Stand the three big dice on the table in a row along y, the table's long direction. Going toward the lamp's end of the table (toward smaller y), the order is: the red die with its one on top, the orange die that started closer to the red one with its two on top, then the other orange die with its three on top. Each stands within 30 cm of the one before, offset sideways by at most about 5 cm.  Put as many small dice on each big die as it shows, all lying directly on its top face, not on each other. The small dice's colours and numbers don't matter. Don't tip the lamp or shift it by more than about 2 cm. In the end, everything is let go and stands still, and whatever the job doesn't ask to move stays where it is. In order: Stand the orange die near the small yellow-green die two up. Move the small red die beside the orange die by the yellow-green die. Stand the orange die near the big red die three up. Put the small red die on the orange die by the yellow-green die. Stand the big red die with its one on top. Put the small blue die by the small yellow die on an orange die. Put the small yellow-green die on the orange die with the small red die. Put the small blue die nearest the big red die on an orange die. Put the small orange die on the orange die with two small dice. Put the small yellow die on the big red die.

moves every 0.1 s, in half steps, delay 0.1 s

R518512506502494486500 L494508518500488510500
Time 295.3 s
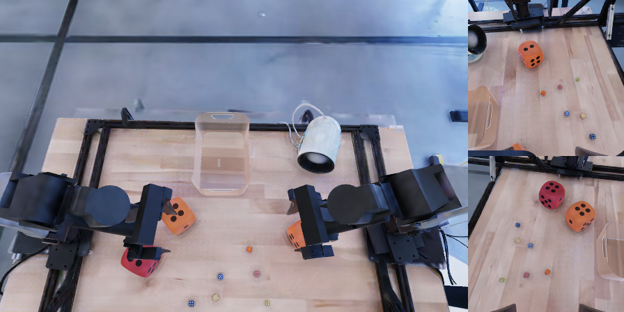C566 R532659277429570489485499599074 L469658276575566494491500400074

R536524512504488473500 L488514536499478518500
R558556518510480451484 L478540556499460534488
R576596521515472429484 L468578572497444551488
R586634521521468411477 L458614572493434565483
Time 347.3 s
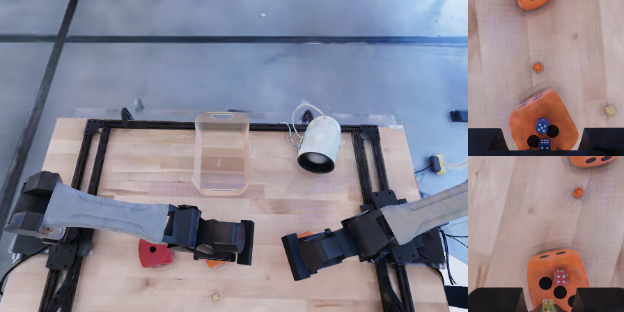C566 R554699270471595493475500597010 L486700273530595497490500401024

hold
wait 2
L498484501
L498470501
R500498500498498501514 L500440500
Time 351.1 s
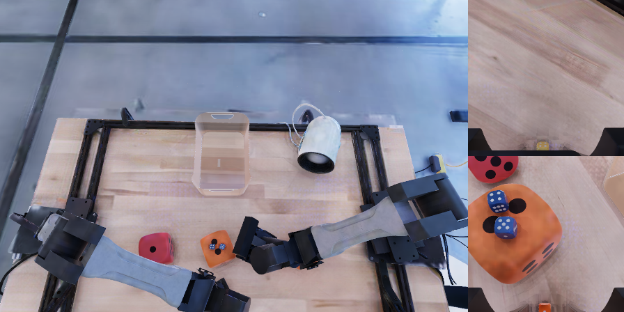C566 R513720276439575524536500593043 L488722243515595473413500451043

R497496497
R496496495
R497496497
R497496497
R496496498
R497496500
R497498500
R497498500
R497498500
R497498500498500501464 L500498500500500500463
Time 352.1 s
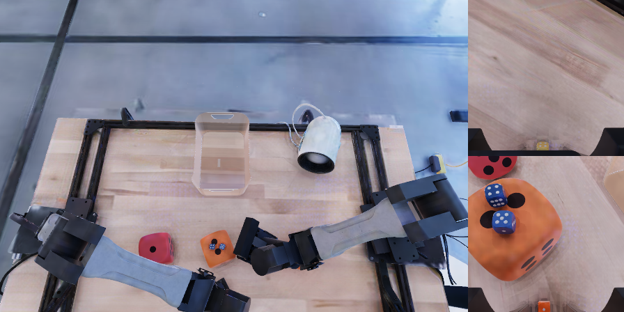C566 R513721276439576524536499593043 L488722243515595473413500451043

R497498500498500501464 L498498501500500500463
R497498500498500501478 L500498500500500500477
hold
hold
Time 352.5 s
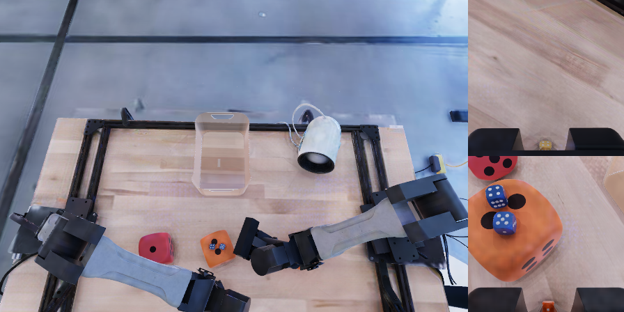C566 R513721276439575524536499593011 L488722243515595473413500451011

hold
R500496500 L498498501500500500504
R500496500 L500496500
R506472498 L497472503
R512446496 L497448505
R515416496500490500500 L492418509500488500500
R517390496500480500500 L492388509500478497500
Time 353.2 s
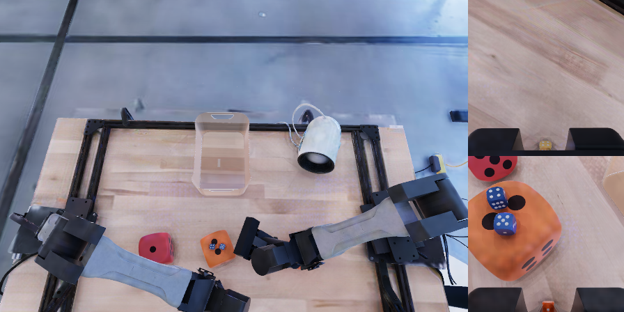C566 R513719276439575524536500593011 L487721243514596474413499451011

R544366498502466499500 L473352524498462494500
R575358501502452496500 L454328542498448491500
R622382508505444493500 L420342567501438492500
R659420516507440487500 L390376593503430497500
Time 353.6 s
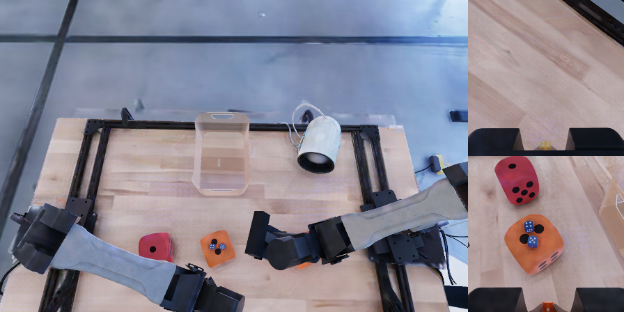C566 R516696274430570513522504597011 L483704244519595473420499439011

R686486520511440478500 L366430610505426506500
R687524519513438474500 L361462614506426508500
R657556513511442476500 L369482608505428506500
R626570510509446480500 L378490600504428502500
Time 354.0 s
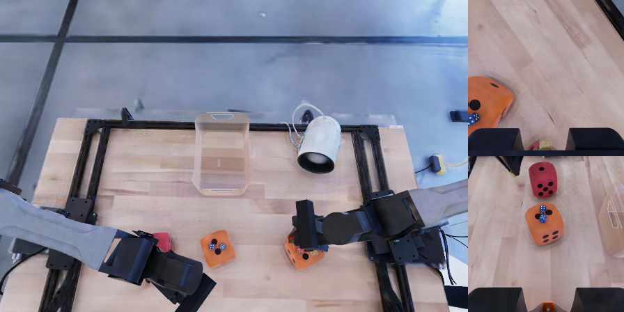C566 R539686277427569496497502600011 L463692259525595481443498418011

R580574500506458482500 L410506580504434499500
R552570497506470485500 L434524561505440496500
R529550495504478489500 L468536536505456496500
R513532497502486496500 L495538522502468493500
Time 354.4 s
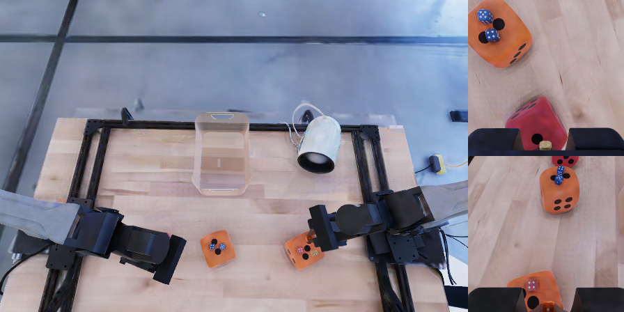C566 R551696278434574487480500598011 L446695270525596490469498405011

R503518497502490499500 L518522513503478488500
R502514499500494500500 L527510509502484483500
R504512499 L525502508502488486500
R506512501 L519500511501490489500
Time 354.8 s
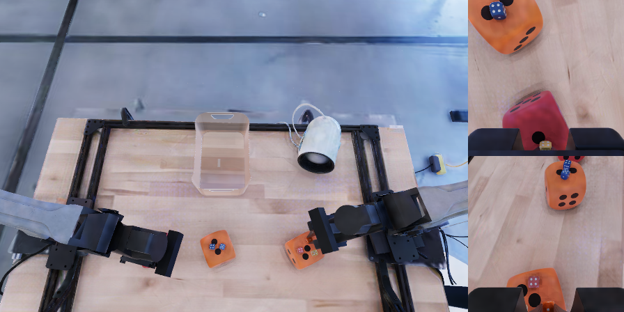C566 R551697278435574485477500597011 L444700271525596492476498403011

R508514501 L516498510502492490500
R508514501 L513498510504492492500
R507512502 L510498510504492492500
R503506500 L509498511502492493500
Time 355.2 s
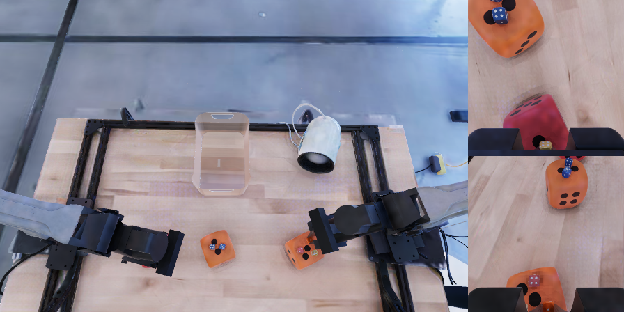C566 R551698278435574484477501597011 L445700271527596492477498403011

L508498509502492493500
L506496508502494496500
L505494503
L504492502
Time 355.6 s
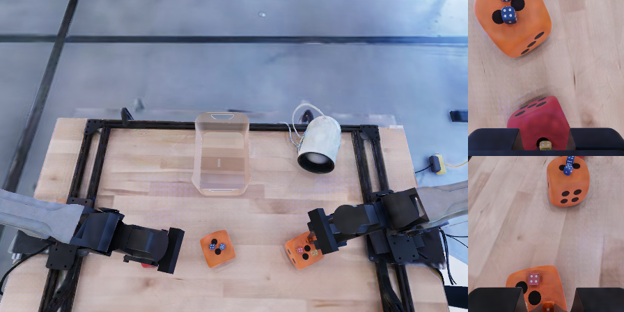C566 R552699278436575483476500597011 L446701272528596494480500402011

L503492500
L502494499
L502496499
hold
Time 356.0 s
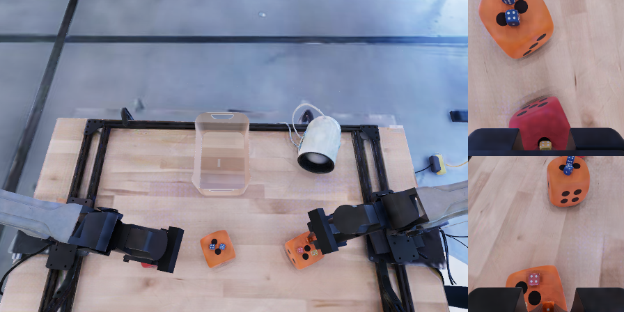C566 R552699278436575483476500597011 L446700272530595494481500402011

hold
R500500500500500500513 L502498499499502498514
R500500500500500500513 L502498499499502498512
R500500500500500500510 L502498499500502500508
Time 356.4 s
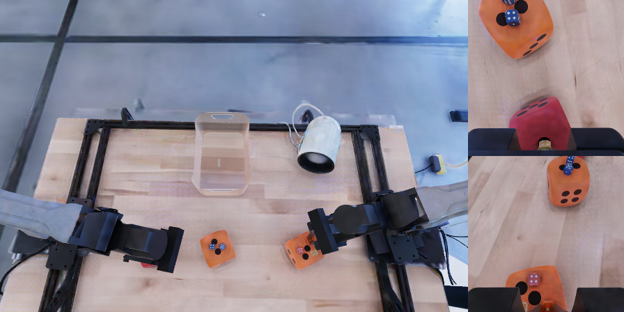C566 R552699278436575483476500597020 L446700272530595494481500402020

hold
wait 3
R500486500 L502484499
R500472500 L502470499
R500442500 L499442498
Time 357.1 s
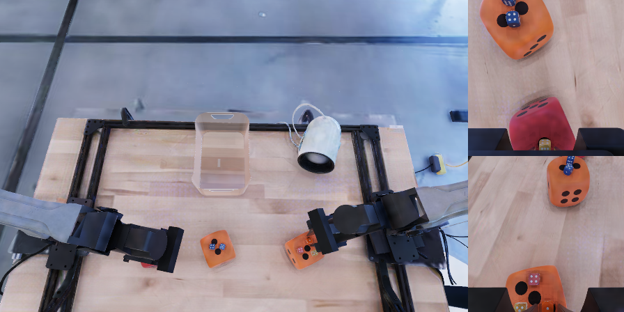C566 R552699278436575483476500597023 L447699272530595494481500402022

R500412500 L493422501
R515396503 L480420503
R535398508 L470428504501500507500
R592426521502500493507 L436442513502500512507
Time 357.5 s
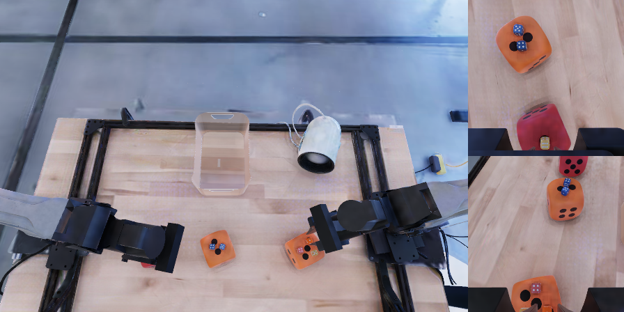C566 R549687277433572483476500597023 L451687271535593493481500402022

R636448532503500488507 L410448519503500516507
R644476533503500485500 L404464521503502516505
R629494527503498485500 L413478519503500513500
R589508516503498482500 L439496513503500513500
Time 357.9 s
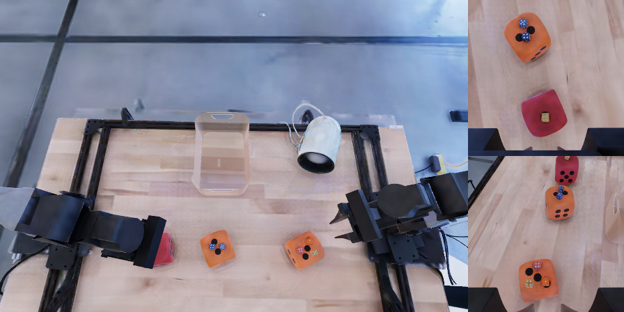C566 R562676281429569483476499597030 L442678273536593493481500402030

R559512509502498483500 L456508509503502513500
R538512506502498483500 L467516506503502516500
R528506503501498489500 L471518505503502516500
R522502502501498492500 L474518506503502513500
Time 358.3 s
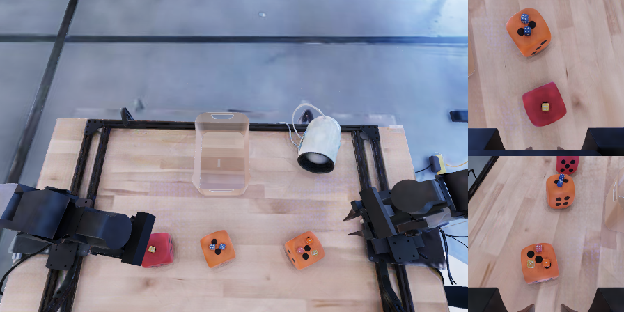C566 R569677282432572483476500597030 L439677274536593493481500402030

R520500502501500494500 L474518506503502513500
R517498502 L478516505502500512500
R511496501 L483512504502500509500
R504494502 L491506502
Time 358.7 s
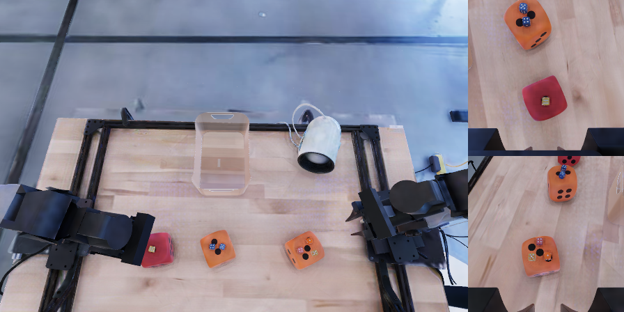C566 R571678283436575483475500597030 L436678274532595494481500402030

R500492500 L497504500
R497492500
R497494500
R498498501
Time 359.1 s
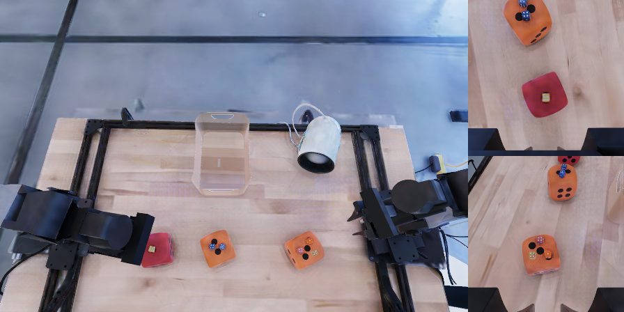C566 R572678283436575483475500597030 L435679275530595494481500402030

hold
hold
hold
hold
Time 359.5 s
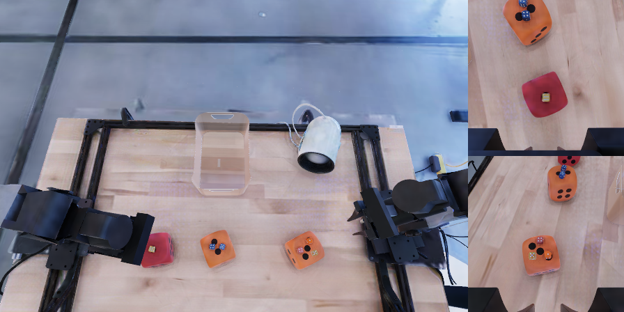C566 R572678283435574483475500597030 L435679275530595494481500402030

hold
hold
hold
hold
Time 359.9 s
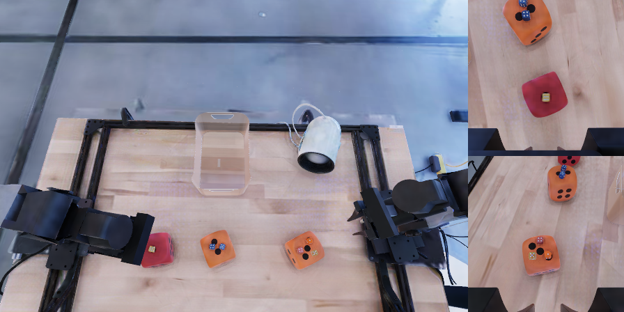C566 R572678283435574483475500597030 L435679275530595495481500402030

hold
hold
hold
hold
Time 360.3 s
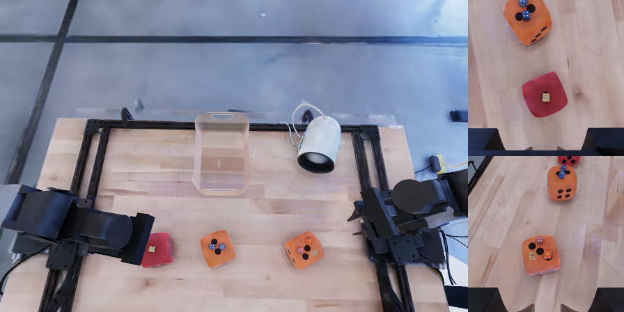C566 R572678283435574483475500597030 L435679275530595495481500402030

done
